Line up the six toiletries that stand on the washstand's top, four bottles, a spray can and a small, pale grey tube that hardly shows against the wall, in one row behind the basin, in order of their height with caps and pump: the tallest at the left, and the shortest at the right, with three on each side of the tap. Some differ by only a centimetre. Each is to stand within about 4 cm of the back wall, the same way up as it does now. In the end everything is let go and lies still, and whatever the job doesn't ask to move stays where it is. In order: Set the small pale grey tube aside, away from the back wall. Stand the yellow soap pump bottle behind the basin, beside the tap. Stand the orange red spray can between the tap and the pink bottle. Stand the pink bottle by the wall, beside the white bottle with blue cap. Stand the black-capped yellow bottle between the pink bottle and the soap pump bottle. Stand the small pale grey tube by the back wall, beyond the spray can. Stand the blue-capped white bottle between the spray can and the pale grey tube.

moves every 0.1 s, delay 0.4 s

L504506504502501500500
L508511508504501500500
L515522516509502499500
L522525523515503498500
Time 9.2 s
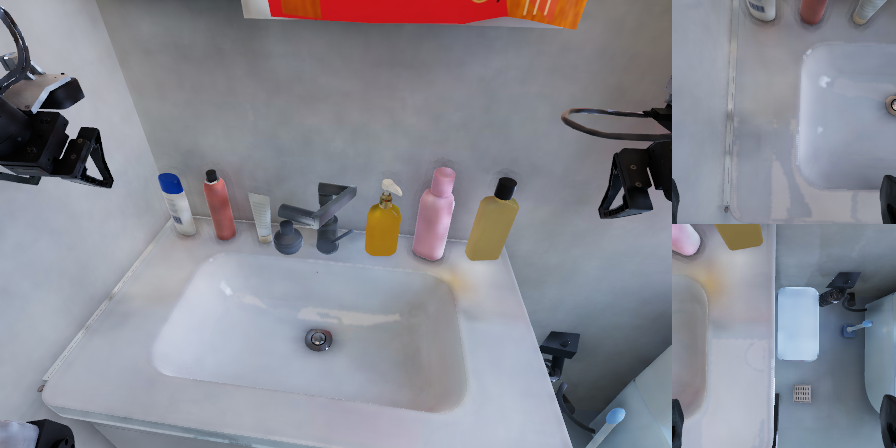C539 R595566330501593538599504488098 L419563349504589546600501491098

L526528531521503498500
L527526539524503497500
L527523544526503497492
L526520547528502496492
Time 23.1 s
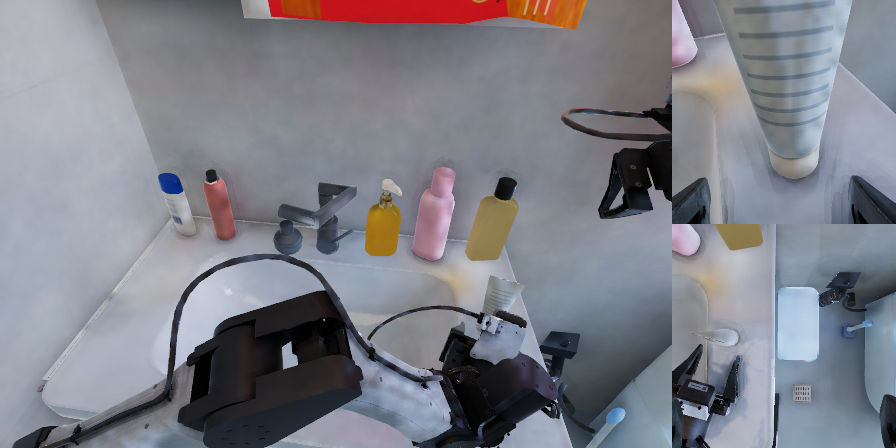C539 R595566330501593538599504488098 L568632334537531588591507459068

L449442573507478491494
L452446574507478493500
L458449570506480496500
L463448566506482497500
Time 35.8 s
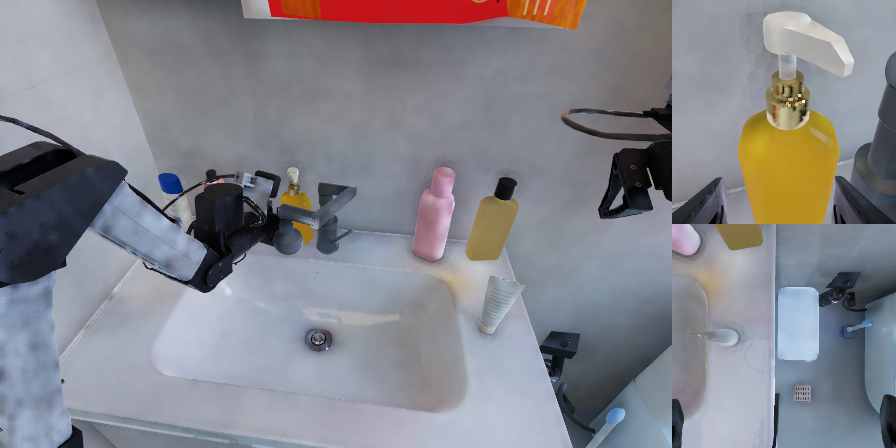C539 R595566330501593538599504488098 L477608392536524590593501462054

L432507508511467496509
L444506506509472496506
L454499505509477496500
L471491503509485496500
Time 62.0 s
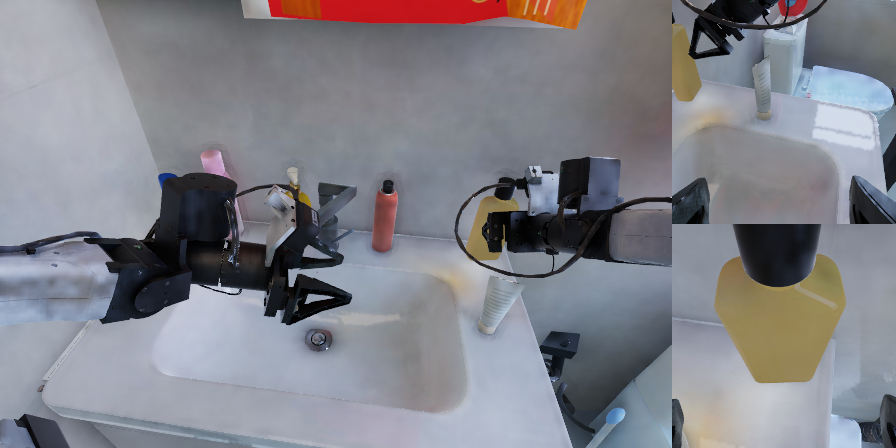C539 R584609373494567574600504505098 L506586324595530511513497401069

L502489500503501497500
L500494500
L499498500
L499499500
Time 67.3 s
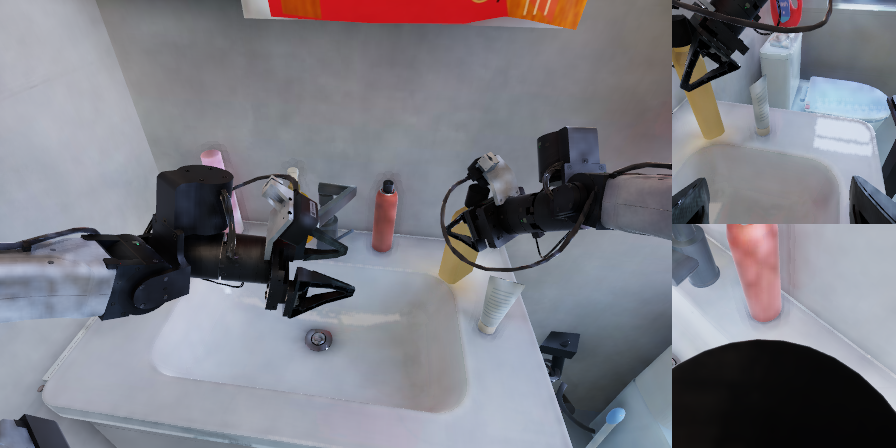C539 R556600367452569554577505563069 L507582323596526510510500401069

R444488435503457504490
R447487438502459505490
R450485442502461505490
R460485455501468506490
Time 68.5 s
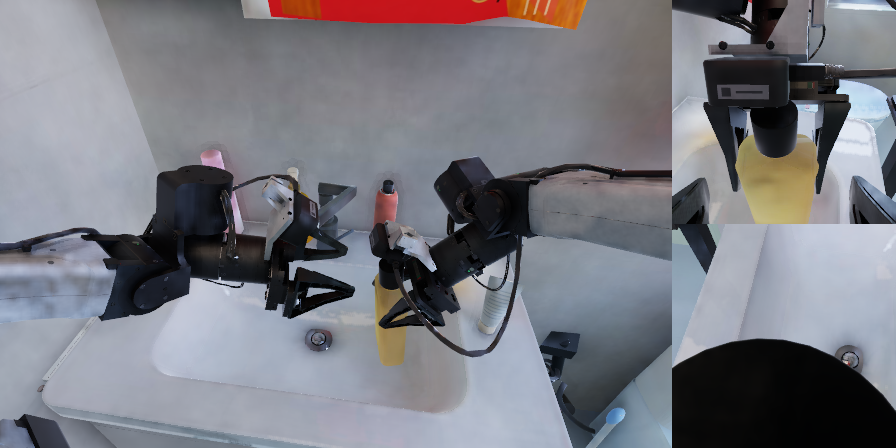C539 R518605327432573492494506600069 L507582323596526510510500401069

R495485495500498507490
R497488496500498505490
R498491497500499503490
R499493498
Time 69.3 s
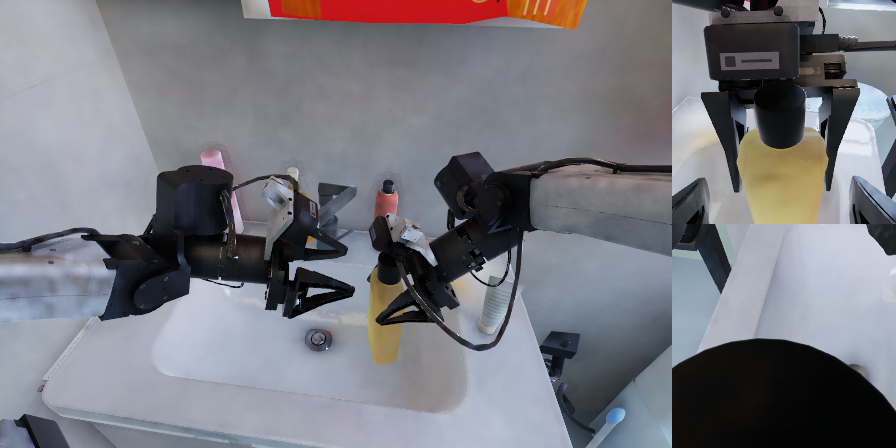C539 R516601326428568488490506599069 L507582323596526510510500401069

R501502501
R501502501
hold
hold
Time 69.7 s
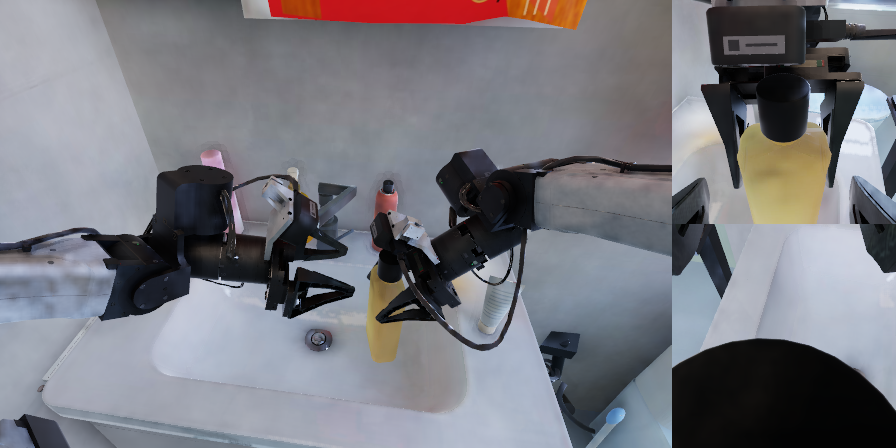C539 R516599326427567489490505599069 L507582323596526510510500401069

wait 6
L510497499
L521494499
L535495501
L544496507
L540495510
L532493511500497498500
L521489510501497497500
L515488509501497496500
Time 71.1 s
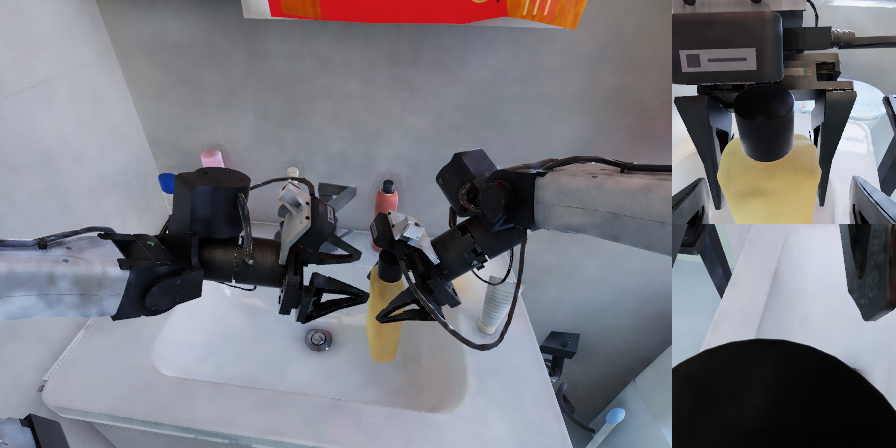C539 R516599326427567489490505599069 L515583321596528507507500400069

L510490507501498496500
L509492505501498497500
L509493504
L508493504
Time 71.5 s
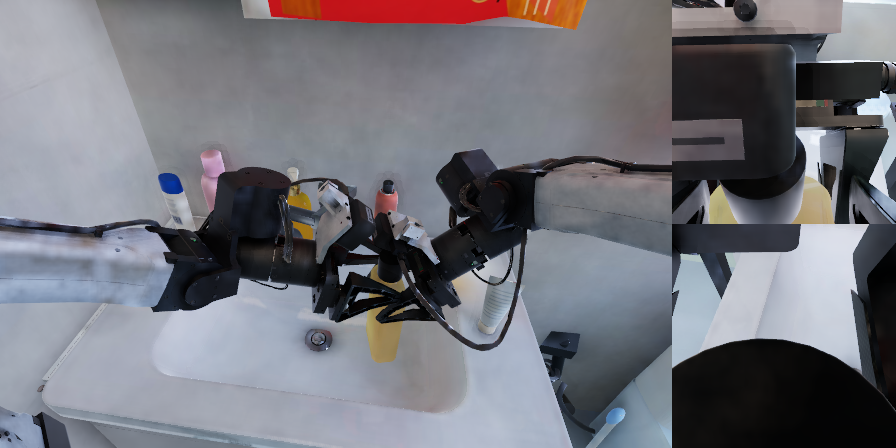C539 R516599326427568489490505599069 L521584322595529508509500400069

L508493503
L507494503
L505495502
R498499499 L503498501
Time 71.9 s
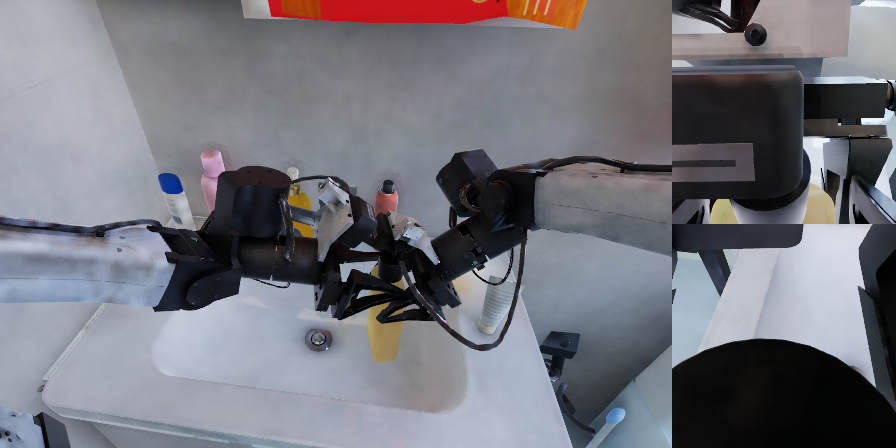C539 R516600326428568489490505599069 L521583323596528509509500400069

R497499498 L502499501
R497499498 L502499500
R497499498
R497499498 L502500500500501500460
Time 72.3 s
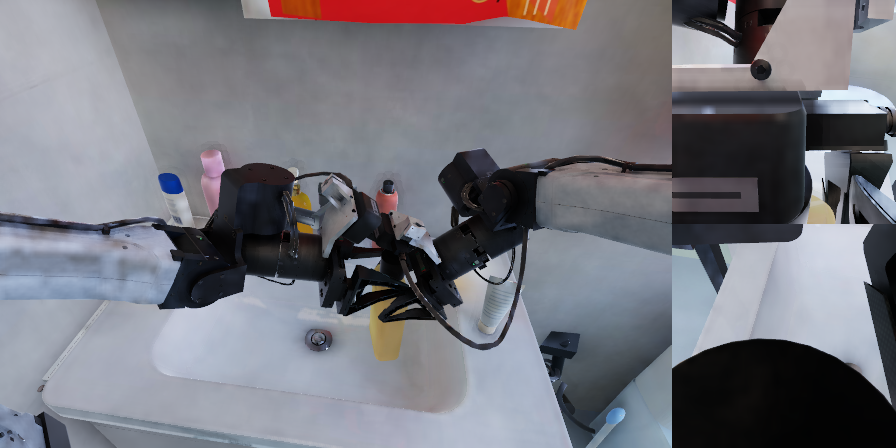C539 R517600327428569490491504599069 L523582324596526510510501401069

R498499498 L502500500500501500460
R498499498 L500501501500500500470
L498501499499501500488
L498501499499501500488
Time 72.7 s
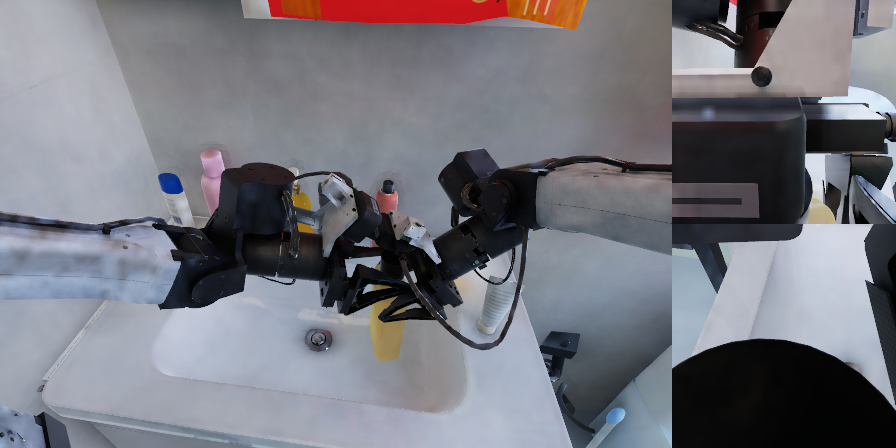C539 R517600327428569490491505599069 L523581323596526510510501400059

L498502499499501500488
R499499499500499501514 L498501498
R499499499500499501506 L498501498
L499501498
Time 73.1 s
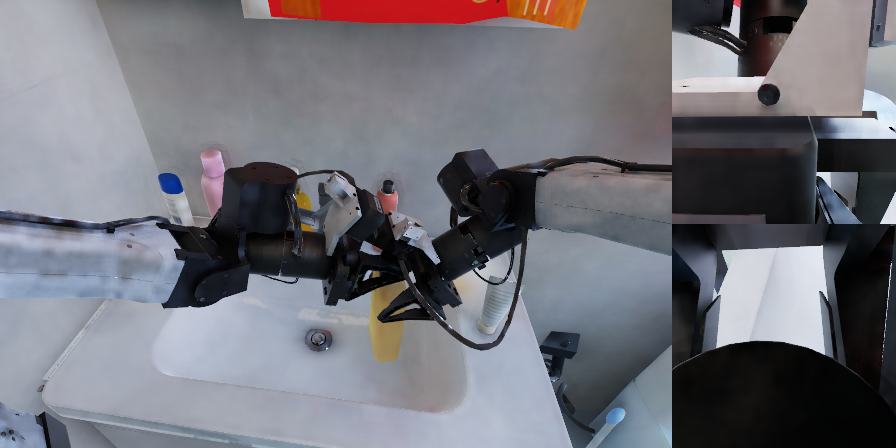C539 R517600326428569490491505599069 L524581324596525511511501401032

R504505501500501497500 L499493499
R506507502500502495500 L501485499504501496490
R506507502500502495500 L502483500504501495490
R506507502500502495500 L502483500504501495490
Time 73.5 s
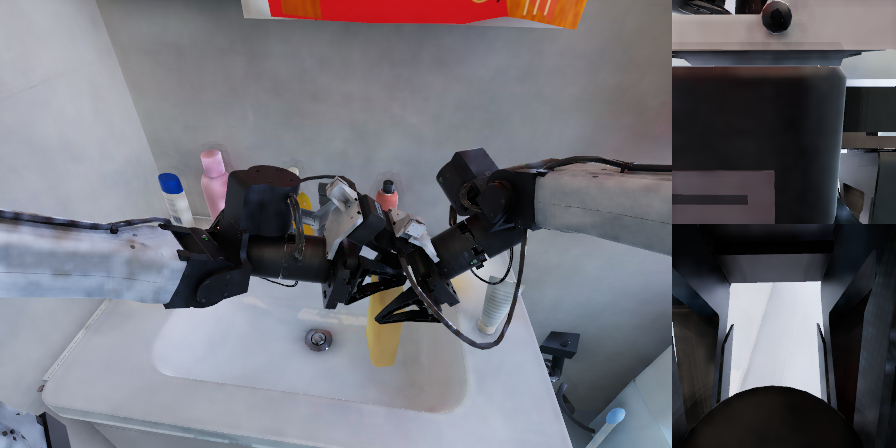C539 R515598326425565489489505599076 L524584324595529510511498401032

R506507502500502495500 L501484500504501495490
R504506502500502496500 L501485500504501496490
R503504501 L501487499503500497490
R502503501 L500489500502500497490
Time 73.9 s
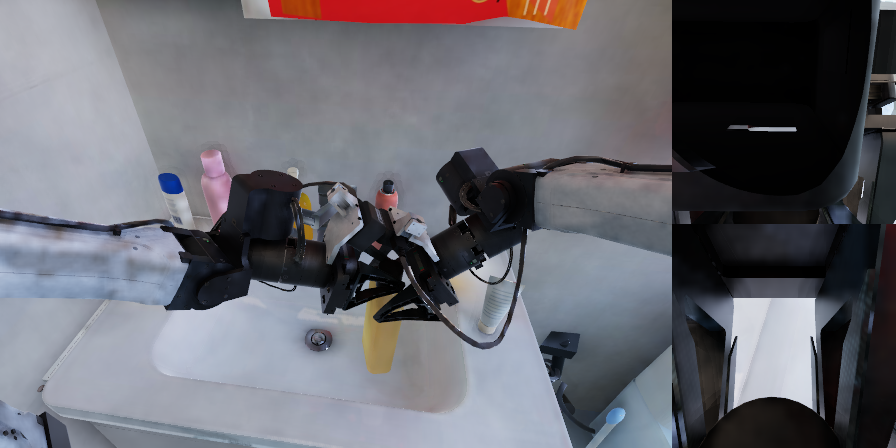C539 R515598326425565488489505599074 L523586324595530509511497401032

R501502501 L500490500502500498490
L500493501
L501496500
L501498501
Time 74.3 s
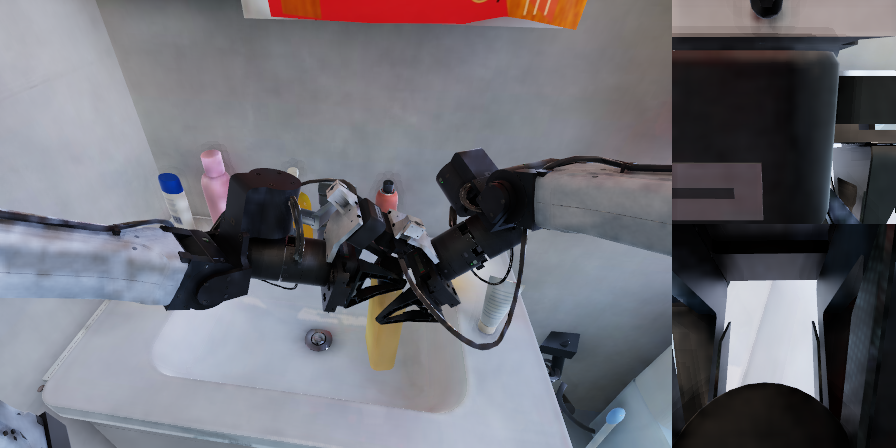C539 R516599326427567489490505599074 L524584324595528509510498401032

L501498501
L501498501
L501498501
hold
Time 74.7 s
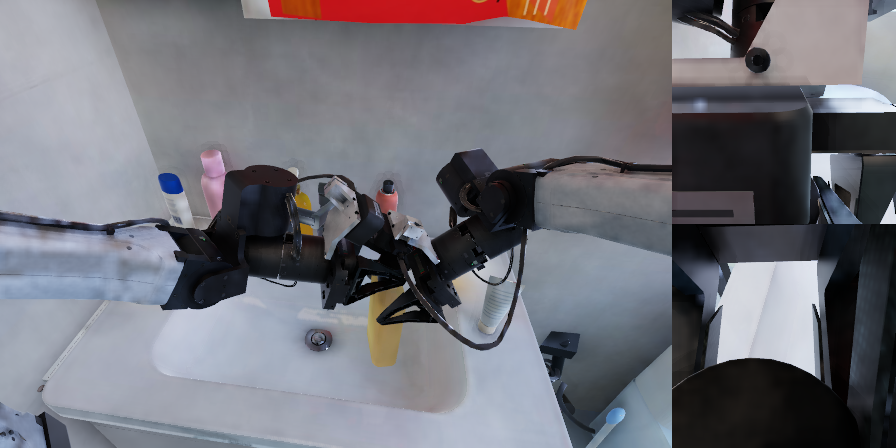C539 R516600326427568489490505599074 L523582323596527509510500400032

hold
L499503500
L499503500
L499503500
L499503500
L499503500
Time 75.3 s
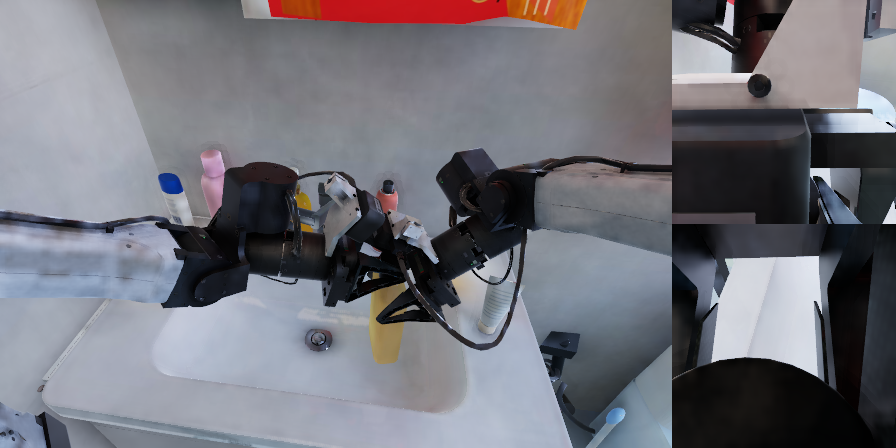C539 R516600326427568490491505599074 L524581324596526510510500400032

L499503500
L500503500
L500503500
L500503500
L499502500
R509499500500499500524 L489502499
R518498500500499500524 L479502498499499502490
R537500499500502501513 L458502498499494502490
R551500496499504502500 L442504499499489502490
R562508488499510504495 L431508501498482503490
R565514479499513505494 L429511505498477503490
R564520474500516506487 L428513514497472504490
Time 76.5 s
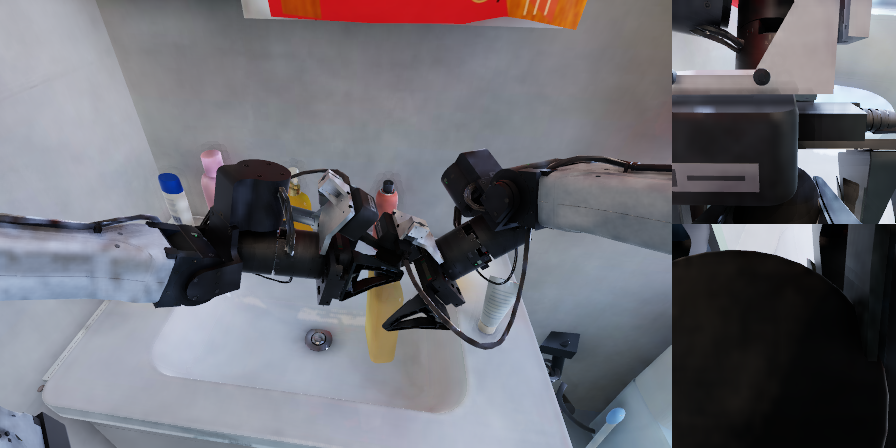C539 R519600327427568491492504600097 L520580323596525510511500401032

R560520478501517507490 L427517523495469504490
R557521484503518508486 L429520537493466504490
R555521488504518509490 L432524544492465504490
R554523496505518509486 L440526554491465504490
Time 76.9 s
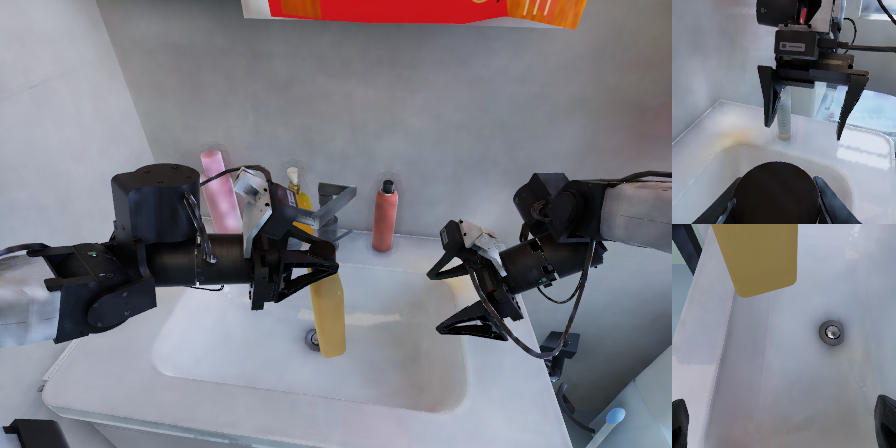C539 R541604327425567504509504600090 L499575322594522527527503404032

R554526505505519510491 L446525561492465503490
R548527516506518510492 L456523569493466502490
R544525526507517508500 L463517575496466500490
R531517527508513506500 L472506581500466499490
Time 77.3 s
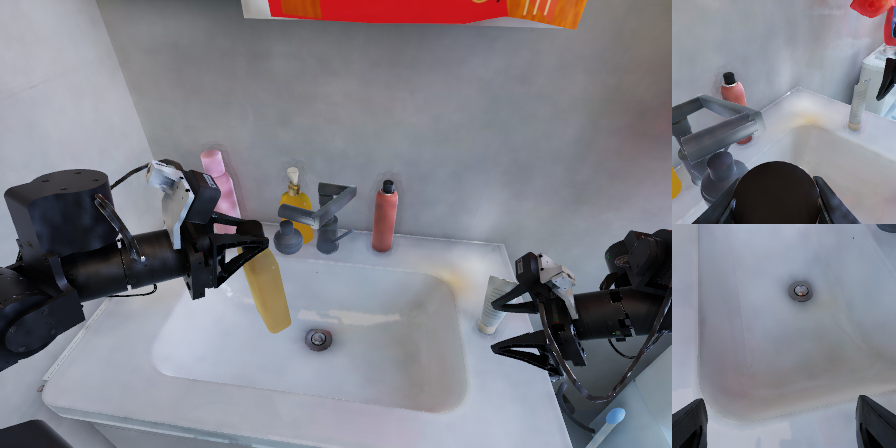C539 R562613323425562524534504594072 L477574333579521557558503419032

R523511525507510505500 L478491585505466498490
R513503516504507504500 L483482588509467497490
R506500508502504505500 L486481588510468497490
R502498503500503505500 L490487586509471497490
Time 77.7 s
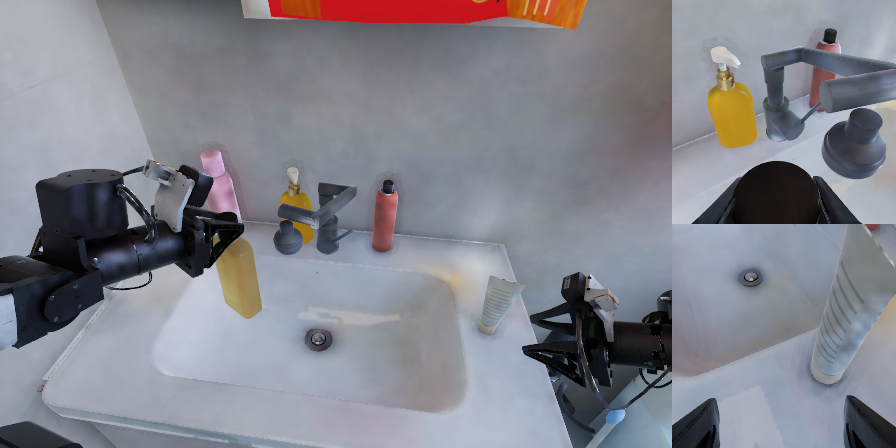C539 R579623327428555542553505585062 L466585353556533576581499441032

R500499500498502505500 L494493583507474497490
R499500499497501505500 L495500575506479498490
R498500498497501505500 L496504566505484498490
R498499498498501505500 L497513549505489498490
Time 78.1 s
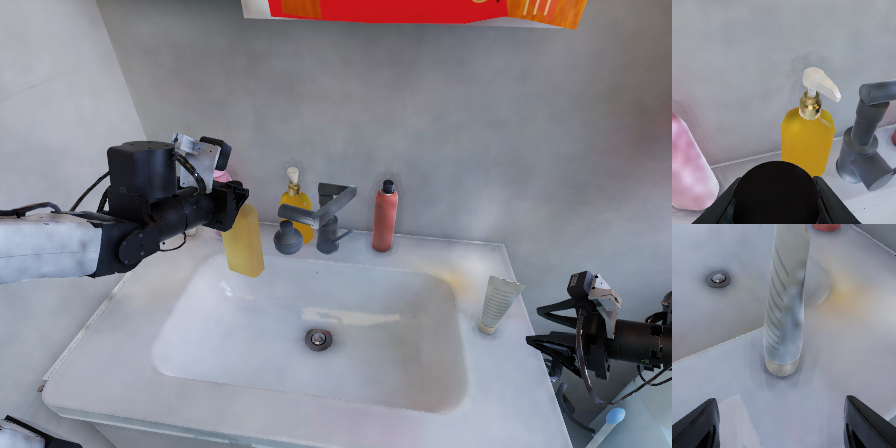C539 R583625332431553550558499582062 L463586379533533588594500465032

R499498498498501504500 L496521537504492499490
R499499499 L495523523503494499490
R499499499 L493521515503494499490
L492511511503494499490
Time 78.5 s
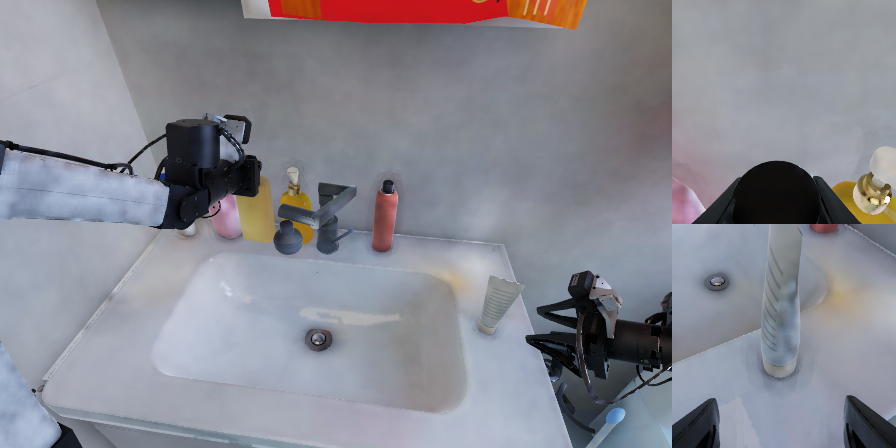C539 R583625332430551550559500581062 L464587402519530593598501480032

L492507509504494499490
L491507507502495499490
R502499502 L491508507502495499490
R501500501 L491508506501495500490
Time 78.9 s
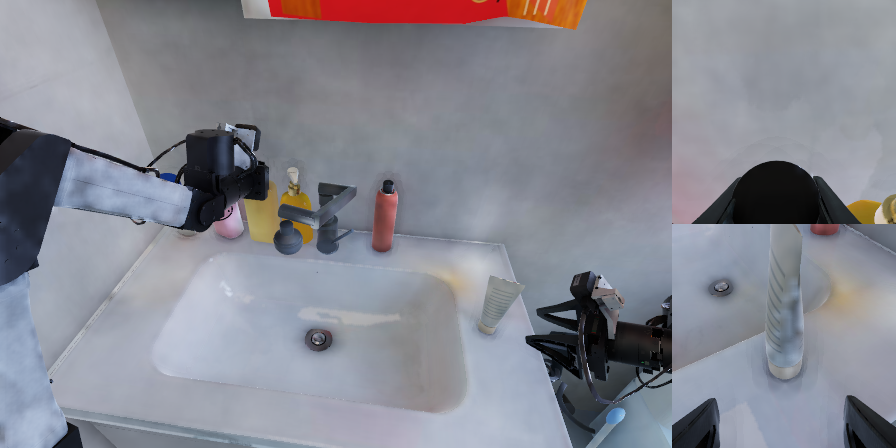C539 R583625332429550550559504581062 L466593408518530594598500481032

R501500501 L492508506501495500490
L492509506501495500490
L492509506501495500490
L493508505501496500490
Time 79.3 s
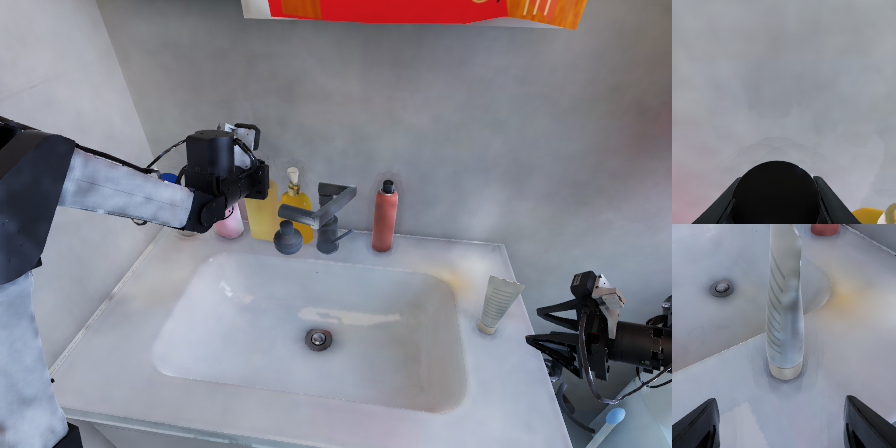C539 R583625332429550550559504581062 L466593408518528594598500482032

L494506503500496500490
L495507501
L497507500
L499507499
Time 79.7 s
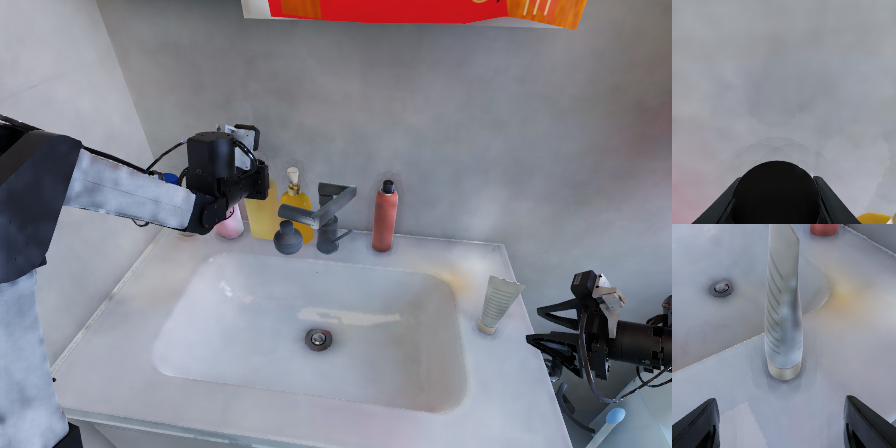C539 R583624332429550550559504581062 L465593409516527595599500483032

L500507499
L500507499
L500506499
L500506498
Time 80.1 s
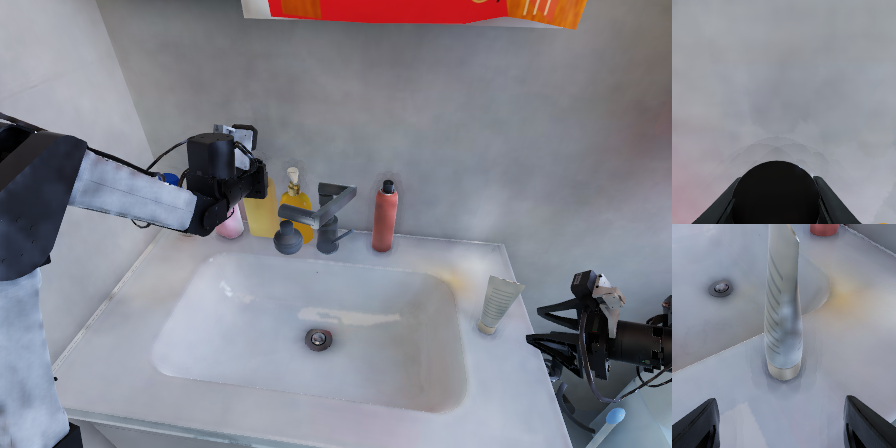C539 R583624332429550550559504581062 L464593410513525596599500486032

L500506499
L500506499
L500506499
L500506499
L500506499
L500506499
L500506499
L500506499
L500505499
L500505499
L500505499
L500505499
L500505499498501501528
L500505499498501500528
L500504499499500500520
hold
L502499499
L501498499
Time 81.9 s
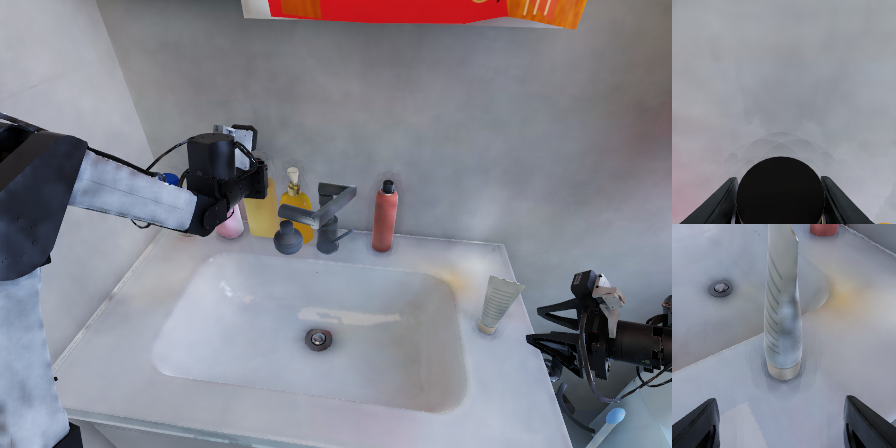C539 R583624332429550550559504581062 L464594410513526596599500486048

R495501503 L500495494
R491503506 L499492488502500499500
R481505514 L496490475
R471507518 L493482464503500499500
R466506523 L484477462506497498500
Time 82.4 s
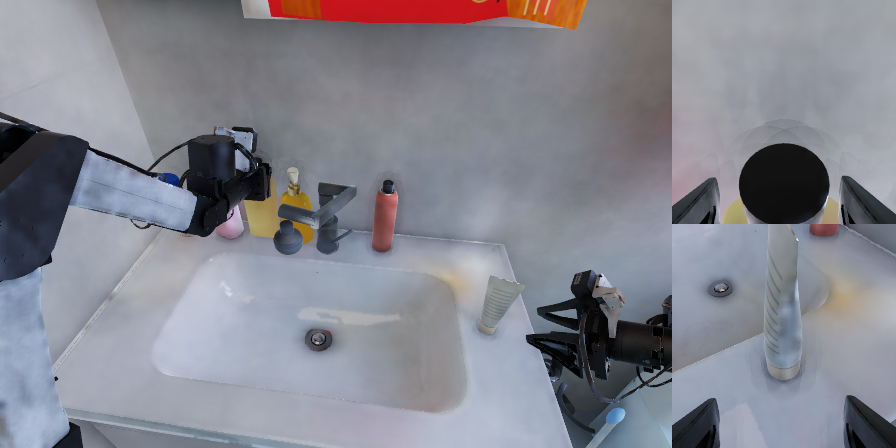C539 R583625332429550550559504580062 L463595410513527595599500487059

R469502528 L479479466507495498500
R478499528502504499500 L464494475509489498505
R485497526502505498500 L449505482511485498505
R493496519502505498500 L436512489513480498507
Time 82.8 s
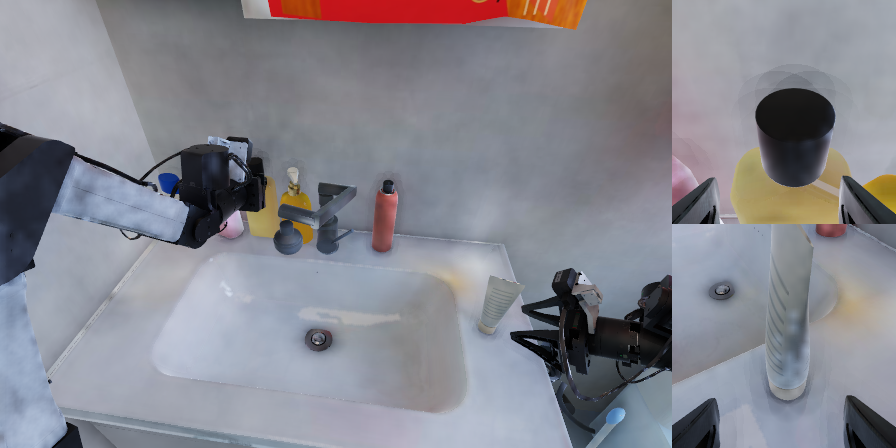C539 R577627335428550548557505582062 L461597403512530595599501487059

R496497513501504499500 L429513496515478499505
R497499506501503499500 L432514502516478500505
R498500503 L436514503516479500500
R498501500 L449505503515483501500
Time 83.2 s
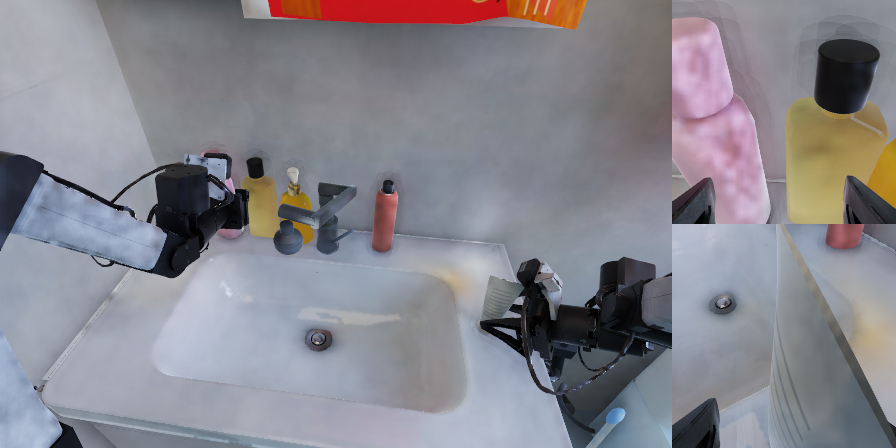C539 R568628342427549547557506582062 L450601394503527596600501497064

R497502499 L461496502514487501500
R497502499 L479487500512493501500
R497502499 L490484500509496501500
R498501499 L497486499507498501500
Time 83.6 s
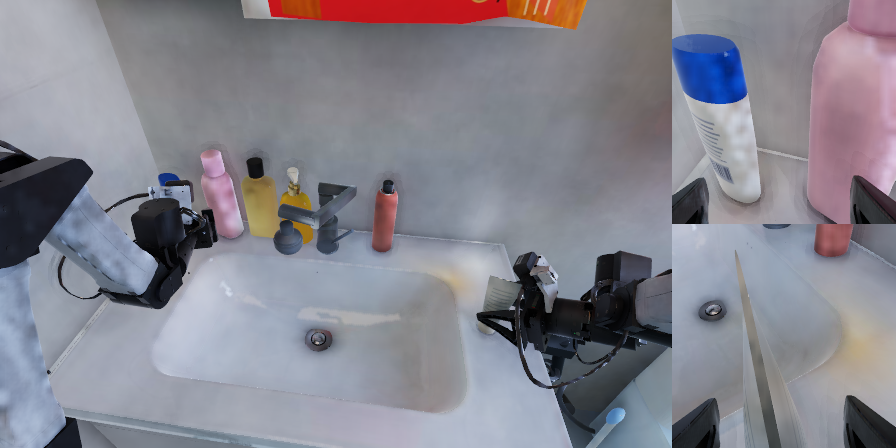C539 R568627345428549550559505581062 L428613395480520596598502520069

L499490499504499501500
L499493499503500501500
R500497501 L500496499
R500498501 L500497499
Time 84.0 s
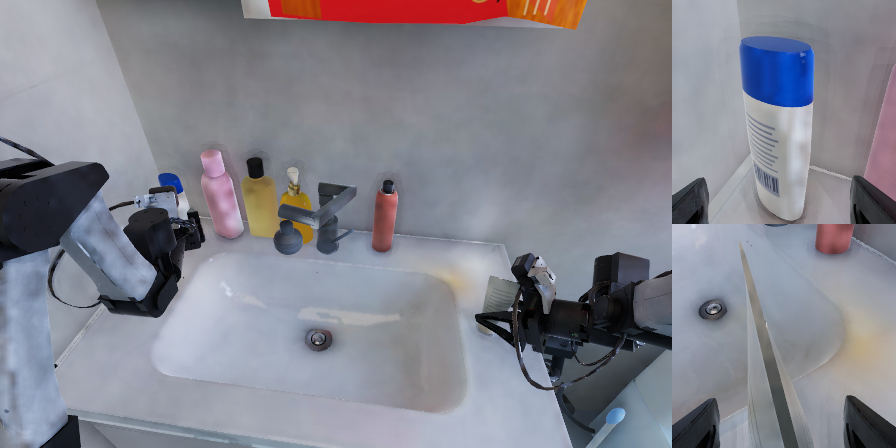C539 R568628344428549549559505580062 L421613396472512595596500528069

hold
hold
L500502499
L500502499
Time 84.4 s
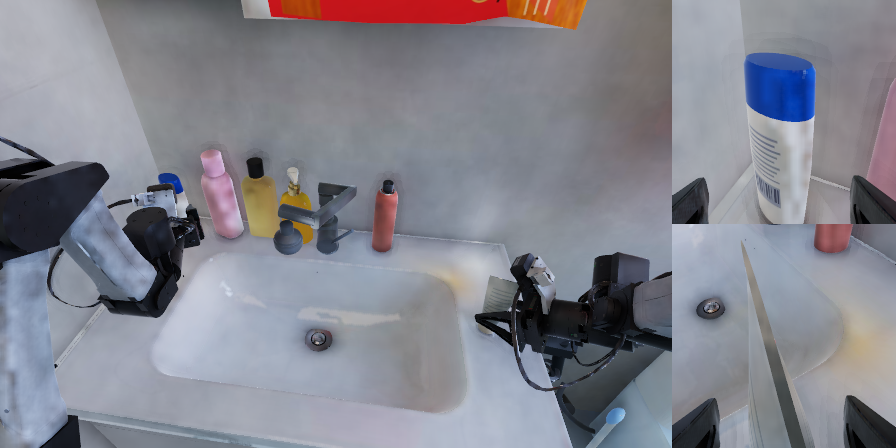C539 R568628344429550550560504580062 L420611396472509595596500529069

hold
hold
hold
R500500500500500500460
